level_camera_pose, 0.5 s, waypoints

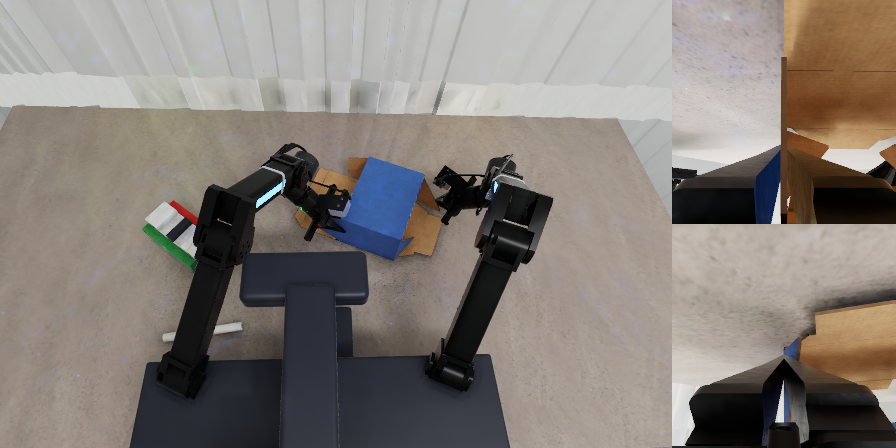R 288 903 579, -54 75 38, -59 -2 -81, 0. L 23 876 477, 70 65 -30, 38 2 93, 2. Camera 945, 1 87 49, 100 -1 0
R572726395446575538441498419000 L506719369570565470538502593002

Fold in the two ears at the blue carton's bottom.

R567725389434565537451500413000 L506720369570565469539502592000
